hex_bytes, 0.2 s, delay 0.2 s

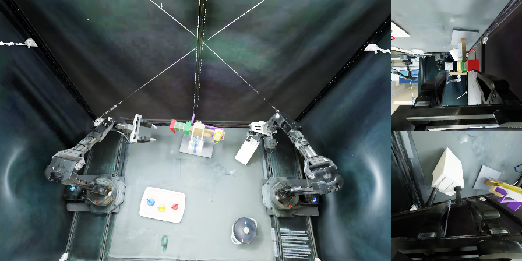R 331 1058 494, -36 93 0, -93 -36 -10, 38. L -182 1031 480, 88 48 -2, 2 1 100, 61. Camera 1227, 3 90 44, 100 -3 0

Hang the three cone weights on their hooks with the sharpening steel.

80280180880080080068D800800800800800800000
